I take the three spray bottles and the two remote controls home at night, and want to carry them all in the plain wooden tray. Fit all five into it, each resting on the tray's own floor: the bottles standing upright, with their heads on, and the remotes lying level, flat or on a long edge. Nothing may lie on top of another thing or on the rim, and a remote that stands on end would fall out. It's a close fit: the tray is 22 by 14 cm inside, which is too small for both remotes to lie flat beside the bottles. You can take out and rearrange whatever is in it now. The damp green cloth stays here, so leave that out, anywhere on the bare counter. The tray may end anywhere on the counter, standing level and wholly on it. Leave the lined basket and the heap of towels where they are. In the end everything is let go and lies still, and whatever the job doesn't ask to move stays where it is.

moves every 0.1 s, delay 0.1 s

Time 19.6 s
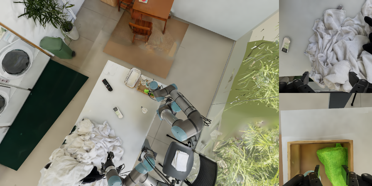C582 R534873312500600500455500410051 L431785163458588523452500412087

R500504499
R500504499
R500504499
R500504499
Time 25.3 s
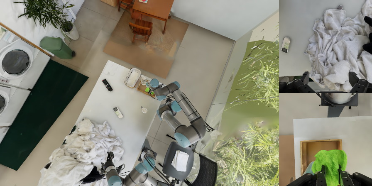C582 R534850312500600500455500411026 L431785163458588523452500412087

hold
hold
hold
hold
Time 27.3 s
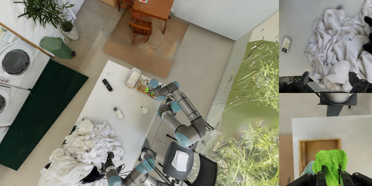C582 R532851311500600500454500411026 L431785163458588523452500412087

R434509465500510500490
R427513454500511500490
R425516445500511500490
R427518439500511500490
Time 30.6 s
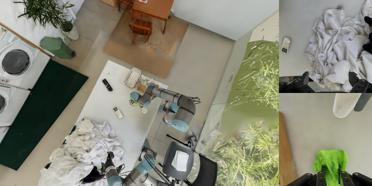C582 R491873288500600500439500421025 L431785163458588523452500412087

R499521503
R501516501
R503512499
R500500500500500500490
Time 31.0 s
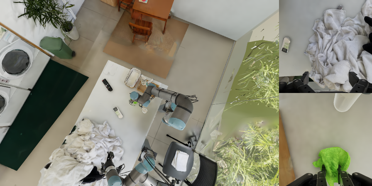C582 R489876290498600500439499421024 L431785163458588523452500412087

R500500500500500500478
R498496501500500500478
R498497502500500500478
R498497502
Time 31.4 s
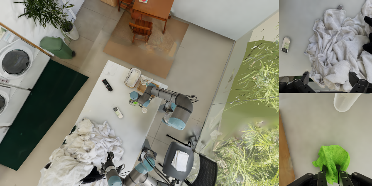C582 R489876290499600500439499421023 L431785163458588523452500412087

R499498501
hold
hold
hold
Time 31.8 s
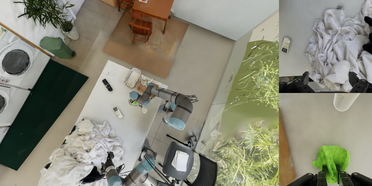C582 R488876290499600500439499421022 L431785163458588523452500412087

hold
hold
R501500500500500500540
R500499500500500500540
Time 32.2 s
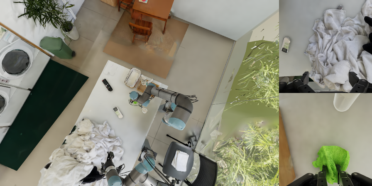C582 R489876290499600500439499421022 L431785163458588523452500412087

R500499500500500500540
R500500500500500500540
R500500500500500500530
R500500500500500500516
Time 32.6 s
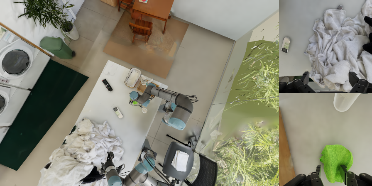C582 R489875290499600500439499421053 L431785163458588523452500412087

R500479500
R500457500
R505439500499501503500
R510427499497502506500
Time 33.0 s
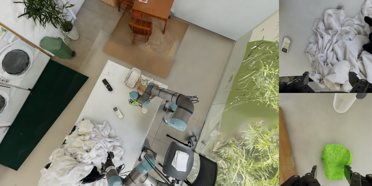C582 R489871290499600500439499421062 L431785163458588523452500412087

R520423498494504512493
R528422498492505516493
R535423497490506520488
R540425496488507522488
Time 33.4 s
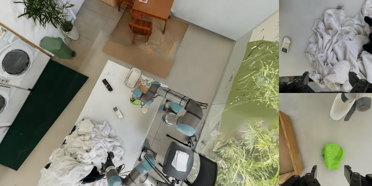C582 R492853290490599496437491423059 L431785163458588523452500412087

R543426495487507524488
R544427495487508525489
R533445495490506519493
R522463496494504513494
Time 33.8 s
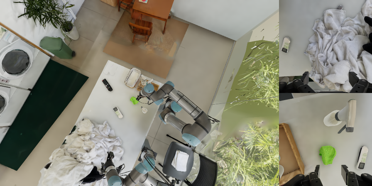C582 R502835289471595487436471429047 L431785163458588523452500412087

R512480497497502508500
R506491498498501504500
R503497499
hold
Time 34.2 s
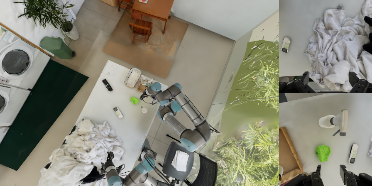C582 R506828289462591485437463432044 L431785163458588523452500412087

hold
hold
hold
hold
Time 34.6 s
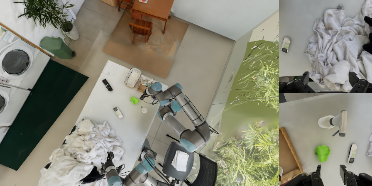C582 R507827288462591484437462432044 L431785163458588523452500412087

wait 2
L498502505
L493510520499503498500
L486522543497506495500
L480538570495509492500
L477556598493513489500
L478575621491515486500
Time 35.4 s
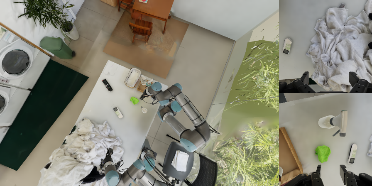C582 R507828288462591484437462432044 L428790172462590522448500414087

L484564600493513489500
L490579611491514488500
L495560581493510491500
L502579596492512489500
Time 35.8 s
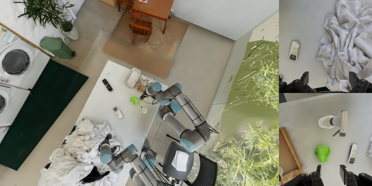C582 R507828288462591484437462432044 L424807198474595519439499421087

L512599607490514488500
L512584588492512490500
L521601595490513489500
L518575568493510492500
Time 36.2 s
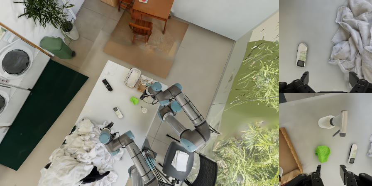C582 R507828288462591484437462432044 L426827221485598514431500428087

L526590573491511491500
L534599572491511491500
L529581557493509493500
L532584554492509493500
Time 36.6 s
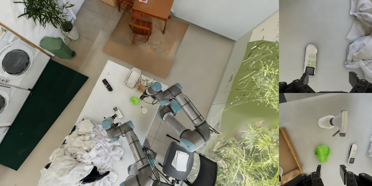C582 R507828288462591484437462432044 L432849238493599508425500434087

L531576545493508494500
L527563536494507495500
L519544525496505496500
L512527515498503498500
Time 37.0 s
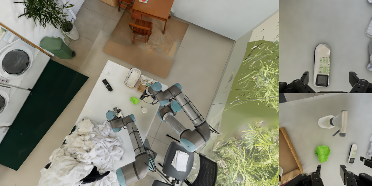C582 R507828288462591484437462432044 L439867249499600502420500440087

L506514509
L503506505
L502502503
L501501502
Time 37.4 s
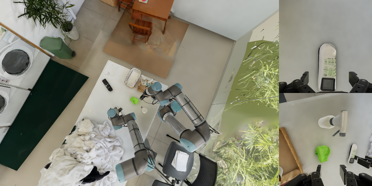C582 R507828288462591484437462432044 L441872251500600500419500441087

hold
hold
hold
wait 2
L500505500500500500486
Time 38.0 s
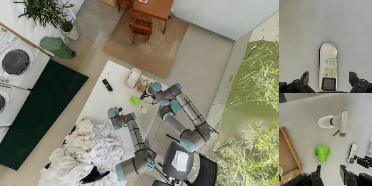C582 R507828288462591484437462432044 L442872252500600500419500441087

L500511500500500500486
L500517500500500500486
L501522500
L501521498499500500492
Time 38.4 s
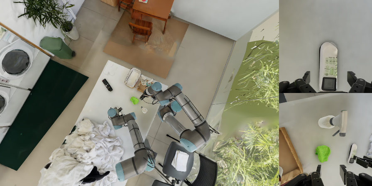C582 R507828288462591484437462432044 L441874253500600501419500441077

L501522498
L501522498
L501524498
L501525498
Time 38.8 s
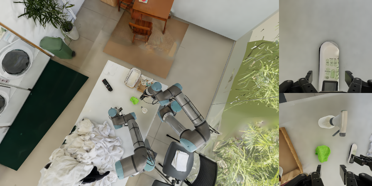C582 R507828288462591484437462432044 L441879253500600501419500441073

L501526498
L501526498
L500520498
L500514497
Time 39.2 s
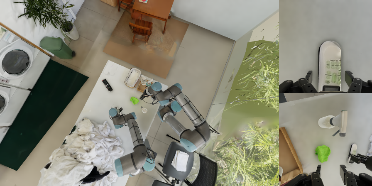C582 R507828288462591484437462432044 L442884253500600501419500441073

L500509497500500500460
L500506497500500500460
L500504497500500500460
L500503497
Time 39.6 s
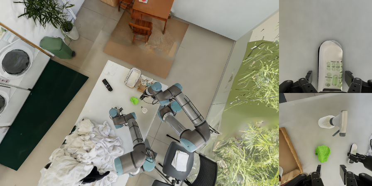C582 R507828288462591484437462432044 L442887253500600501419500441070

L500503497499500500460
L500502498499500500460
L501476497499500500460
L501453497499500500460
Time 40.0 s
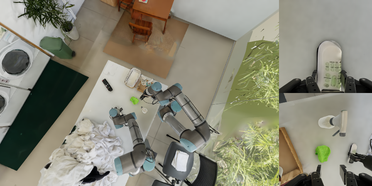C582 R507828288462591484437462432044 L442887253500600501419500441053

L501431498
L500415501
L500430501
L500450501
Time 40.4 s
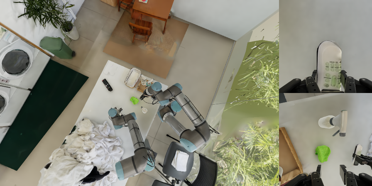C582 R507828288462591484437462432044 L442874252500600500419500441053

L500469502
L500482502
L499489502
L499493502
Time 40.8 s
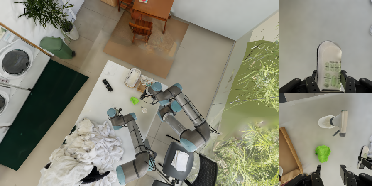C582 R507828288462591484437462432044 L442866251500600500419500441053

L500495502
L500497502
hold
hold
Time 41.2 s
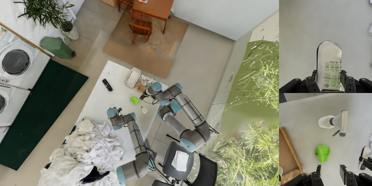C582 R507828288462591484437462432044 L442864252500600500419500441053

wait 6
L500502499
hold
hold
hold
L503501502501500498490
L512503513505498495490
L526503528511496490490
L542503544517494484490
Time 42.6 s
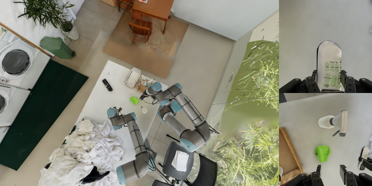C582 R507828288462591484437462432044 L443864253501600502419502441053

L557499558522493478490
L571493568526493473490
L580484571528494469490
L584476568529495467490
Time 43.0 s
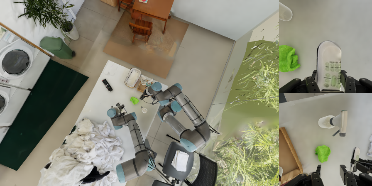C582 R507828288462591484437462432044 L455865266517597519425525439053

L583468560527497467490
L577465549524499469490
L566465536520501473490
L550471524515502479490
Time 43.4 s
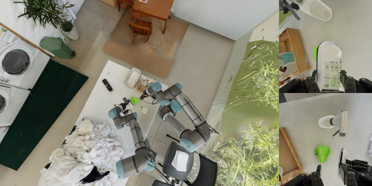C582 R507828288462591484437462432044 L475859280540582540438557446053

L533480514510502486490
L520488508506501492490
L510493504503500496490
L505497502
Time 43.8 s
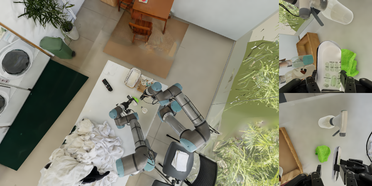C582 R507828288462591484437462432044 L484853285552572547446570453053

L503498501
L502499501
hold
R499504497499501502500
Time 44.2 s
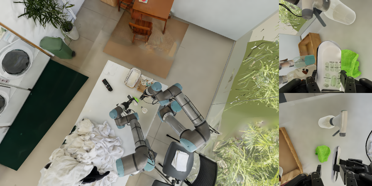C582 R507828288462591484437462432044 L485853285552571548447571453053

R495515490494503507500
R490529482489506514500
R485541475484510522500
R481546473482512527500
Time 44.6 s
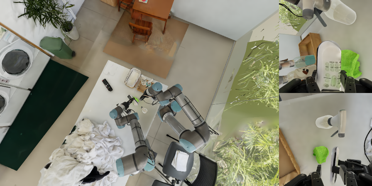C582 R506831286457588481438456435044 L486853285552570548447571453053

R480544475482513529500
R482534481486511525500
R487522488491508518500
R492513493495505511500
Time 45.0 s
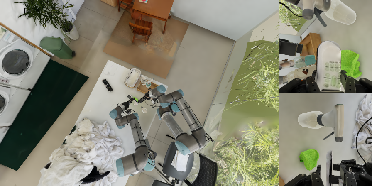C582 R501841280437573475444435449044 L486853285552570548447571453053

R496506497497503506500
R498503499499502503500
hold
hold
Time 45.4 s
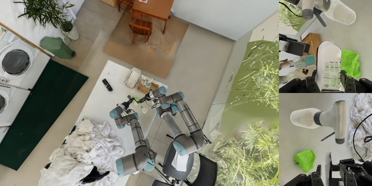C582 R500844279431568475447429453044 L486853285552571548447571453053

hold
hold
hold
R498503499
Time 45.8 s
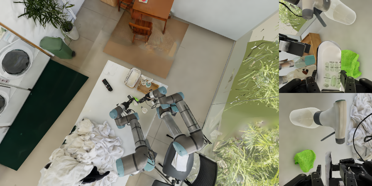C582 R500844279431568475448429453044 L486853285552571548447571453053

R497506497
R496508496
R496508496
R496508496
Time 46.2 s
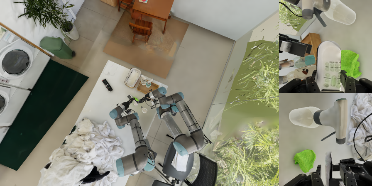C582 R499845279430568476448429453044 L486853285552571548447571453053

R495508497
R495508497
R494508497
R495507497
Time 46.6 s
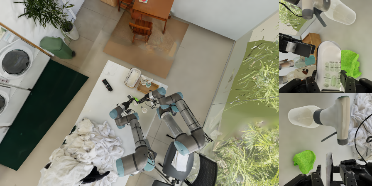C582 R498847278430567476448429453044 L486853285552571548447571453053

R495507497
R495506497
R496506497
R496505497
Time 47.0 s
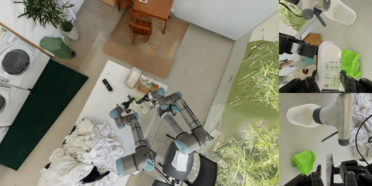C582 R497848278430567476448429453044 L486853285552571548447571453053

R497505498
R497505498
R497505498
R497504498
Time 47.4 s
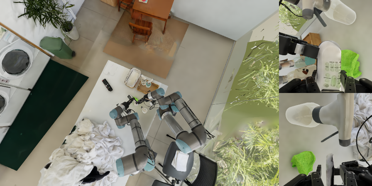C582 R496849277430567476448429453044 L486853285552571548447571453053

R498504498
R498504498
R498504498
R498504498
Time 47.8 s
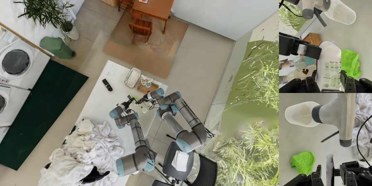C582 R495850277430567476448429453044 L486853285552571548447571453053

R498504498
R498504499
R498503499
R498503499
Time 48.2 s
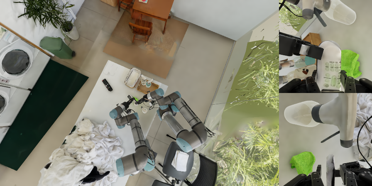C582 R494850277430567476448429453044 L486853285552571548447571453053

R499502499500499500460
R499502499500499500460
R500502499500499499460
hold
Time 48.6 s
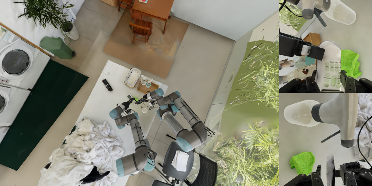C582 R494851277430567475448429453038 L486853285552571548447571453053

R500501499500500500470
R500500500500500500482
R500500500500500500482
R500500500500500500482 L500500499500501500520
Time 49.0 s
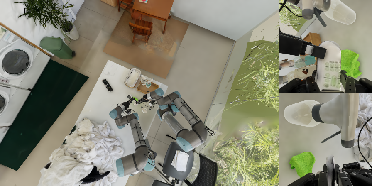C582 R494851276431568475448429453018 L485853285552571548447571453053

L500499499500501500520
L500499499500501500520
L500499500500500500520
L488483489500500500520
